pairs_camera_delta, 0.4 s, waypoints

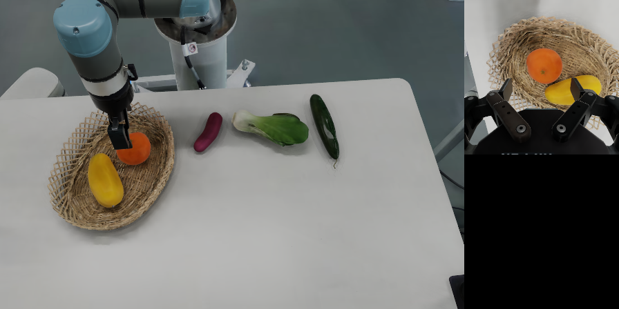R -219 -55 857, -1 45 89, 11 89 -45, 88. Camera 869, 2 -45 -89

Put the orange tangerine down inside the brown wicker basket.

position x=+6 y=-31 z=-13 rotation rx=-0.1 ry=+0.0 rz=+0.0 grip=+1
